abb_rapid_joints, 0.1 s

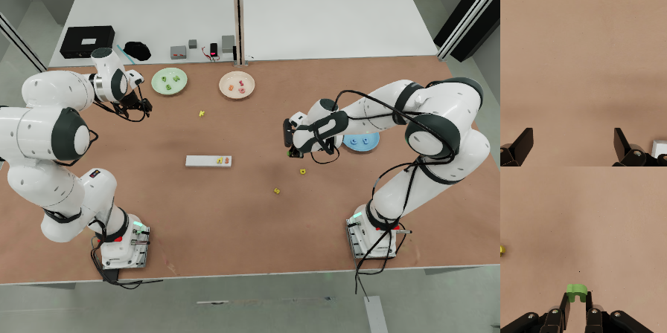R joints 26 1 20 -155 36 164 -77, 305 -214 91, 0 25 -97, 100 -2 0, 22. L joints 58 -11 -65 -139 -12 134 2, 471 476 185, 0 0 -100, 1 -100 0, 89. Camera -311 2 1197, 45 -2 -89, -4 -100 0
T_ROB_R: MoveAbsJ [25.6,0.9,20.0,-155.1,36.2,163.9,-76.8], vmax, fine, tool0;
T_ROB_R: g_MoveTo 21.8;
T_ROB_L: MoveAbsJ [57.9,-10.6,-64.9,-139.1,-12.2,133.9,1.5], vmax, fine, tool0;
T_ROB_L: g_MoveTo 89.0;

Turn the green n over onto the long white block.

T_ROB_R: MoveAbsJ [25.3,0.8,19.1,-152.6,48.1,157.9,-100.6], vmax, fine, tool0;
T_ROB_R: g_MoveTo 0.0;
T_ROB_L: g_MoveTo 88.9;
